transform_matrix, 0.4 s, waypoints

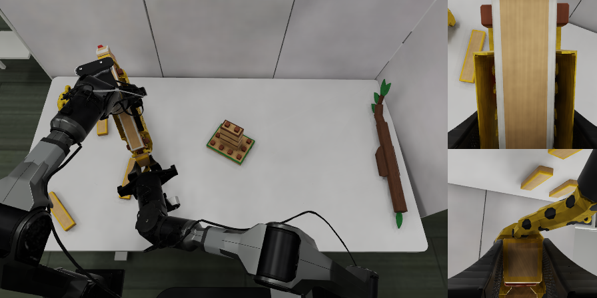R 294 195 150, 84 31 -45, -38 92 -8, 31. L 431 256 223, 51 12 -86, 37 -92 9, 63. Camera 4 -2 856, 43 -1 -90, 2 -100 2
right matrix: -0.387 -0.385 0.838 0.294 -0.241 0.919 0.311 0.195 -0.890 -0.082 -0.448 0.150; gripper: 0.031
left matrix: 0.780 0.370 0.505 0.431 0.364 -0.924 0.116 0.256 0.510 0.093 -0.855 0.223; gripper: 0.063

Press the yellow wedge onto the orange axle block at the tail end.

right matrix: -0.393 -0.385 0.835 0.290 -0.249 0.919 0.307 0.194 -0.885 -0.087 -0.457 0.145; gripper: 0.000
left matrix: 0.767 0.368 0.527 0.435 0.364 -0.924 0.116 0.257 0.529 0.103 -0.842 0.230; gripper: 0.022
